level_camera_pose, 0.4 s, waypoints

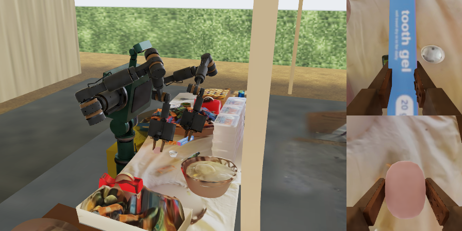R -82 790 1647, -20 91 -37, -89 -1 45, 37. L 78 786 1771, -31 87 -39, -77 1 64, 17. Camera 906, 0 34 94, 100 0 0
R479698662480591463411499545037 L519696693469587461423501564017

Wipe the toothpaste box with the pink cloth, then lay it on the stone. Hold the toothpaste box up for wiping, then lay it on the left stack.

R489689658505591459401499486018 L519696690468587461424501565003
